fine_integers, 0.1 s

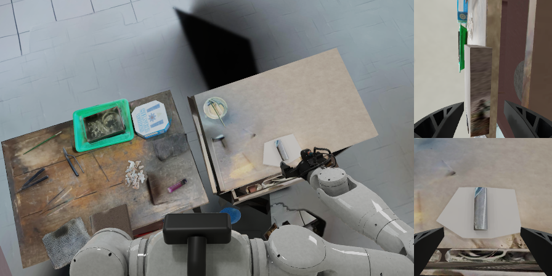R 321 -342 103, 55 21 -81, 35 -94 0, 88. L -8 308 18, 94 30 -19, -18 -6 -98, 55. Camera 39 -23 1246, 31 1 -95, 0 -100 -1
32055,-34207,10291,-28423,-5210,-9236,8789,-793,30757,1796,-14966,10937,-9055,5494

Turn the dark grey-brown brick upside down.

32062,-34198,10306,-28437,-5188,-9225,8940,-206,30997,1736,-14965,10929,-9058,5588
